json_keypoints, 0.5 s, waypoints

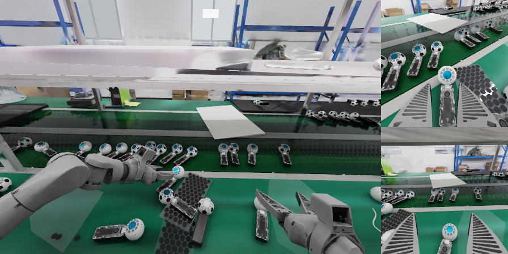R 212 -260 206, 93 -1 -38, -2 -100 -2, 119. L 399 139 97, 62 -45 -65, -59 -81 0, 64. Base. Camera -118 23 632, 87 1 -49, 2 -100 2
{"right": {"points": [100.8, -259.0, 250.7, 213.2, -190.4, 207.3, 210.8, -329.4, 204.1]}, "left": {"points": [324.9, 192.9, 174.5, 374.5, 105.2, 97.1, 423.6, 172.9, 96.9]}, "base": [0.0, 0.0, 0.000]}

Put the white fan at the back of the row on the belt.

{"right": {"points": [100.6, -259.0, 250.8, 213.0, -190.4, 207.4, 210.7, -329.4, 204.2]}, "left": {"points": [313.8, 195.1, 169.8, 362.7, 106.6, 92.5, 412.7, 175.4, 92.1]}, "base": [-0.3, 0.1, 0.000]}
